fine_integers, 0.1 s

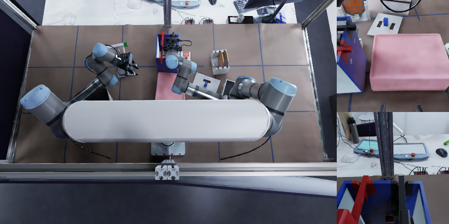R 648 -46 267, 76 -4 -64, -5 -100 0, 14. L 434 204 302, -7 -57 -82, -99 11 1, 42. Camera -141 -15 1607, 21 1 -98, -1 -100 -1
64765,-4624,26714,28243,-724,13147,1410,43359,20402,30185,17535,-19588,5451,4191

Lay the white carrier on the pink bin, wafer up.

64779,-4623,27216,28236,-729,13171,0,43382,20408,30205,17543,-19586,5452,4203
